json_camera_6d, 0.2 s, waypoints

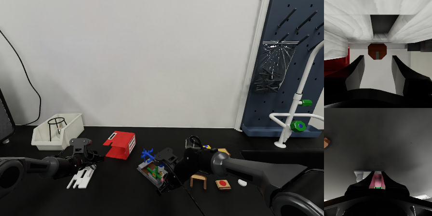R 20 286 585, -36 65 67, -71 28 -65, 12. L -342 224 739, -6 2 100, -100 1 -6, 43. Camera 531, 0 -92 -39
{"right": {"position": [0.020, 0.286, 0.585], "rotation": [0.609, 0.705, -0.363, -0.708, 0.276, -0.650], "gripper": 0.012}, "left": {"position": [-0.342, 0.224, 0.739], "rotation": [0.015, 1.000, -0.020, -0.998, 0.014, -0.056], "gripper": 0.043}}

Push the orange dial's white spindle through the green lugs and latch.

{"right": {"position": [0.020, 0.286, 0.585], "rotation": [0.609, 0.705, -0.363, -0.708, 0.276, -0.650], "gripper": 0.000}, "left": {"position": [-0.340, 0.236, 0.740], "rotation": [0.017, 0.999, -0.043, -0.999, 0.014, -0.050], "gripper": 0.043}}
